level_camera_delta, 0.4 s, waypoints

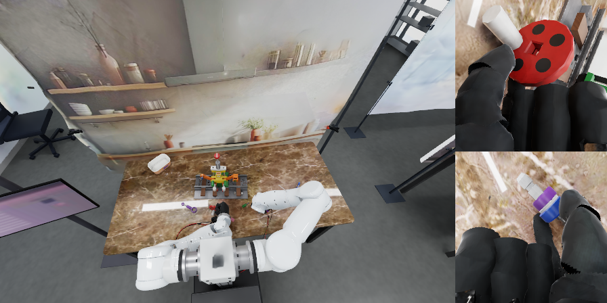R 215 1225 467, 31 85 -43, 6 -47 -88, 23, tips 11 -124 206, 17 -159 190, -24 -127 100, -12 -128 91, 9 -120 81. L -94 1242 473, -49 85 19, 21 -10 97, 7, tips -13 136 198, -9 145 188, -28 125 101, -16 123 93, 2 118 87. Camera 1262, -2 79 62, 100 2 0

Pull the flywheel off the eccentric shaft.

R500507500500501500477t500500500i500499500 L502505500500500500493t500500500i500500500
